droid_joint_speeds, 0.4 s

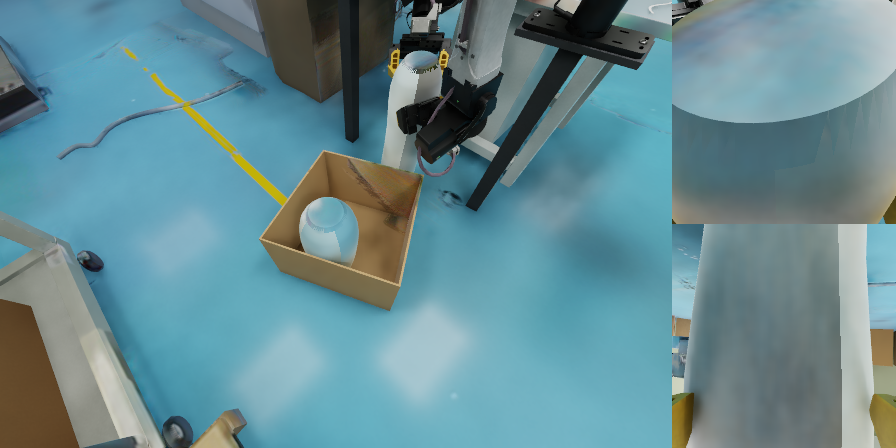R joints 160 150 51 -11 60 -70, -157 -74 412, 45 75 -48, -87 49 -5, 89. L joints -83 149 29 70 56 45, -99 -16 445, -77 -46 -44, -50 86 -2, 89. Camera -707 -315 870, 34 37 -87, 65 -76 -7

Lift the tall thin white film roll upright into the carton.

[0.00, 0.01, 0.00, 0.00, 0.01, 0.01, 0.01, 0.00, -0.01, -0.01, 0.00, -0.01, 0.01, 0.07]
